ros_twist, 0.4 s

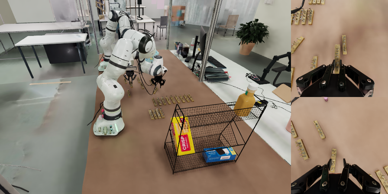R 450 -97 58, 10 23 -97, 89 -45 -1, 46. L 188 4 74, -2 -32 -95, -100 1 2, 22. Camera 41 -1402 865, 17 81 -57, 98 -21 0

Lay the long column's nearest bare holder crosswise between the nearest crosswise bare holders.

right_twist: {linear: {x: -0.014, y: 0.007, z: -0.012}, angular: {x: 0.01, y: 0.00, z: -0.03}}
right_gripper: {position: 0.046}
left_twist: {linear: {x: -0.012, y: 0.026, z: -0.082}, angular: {x: -0.01, y: -0.01, z: 0.00}}
left_gripper: {position: 0.000}
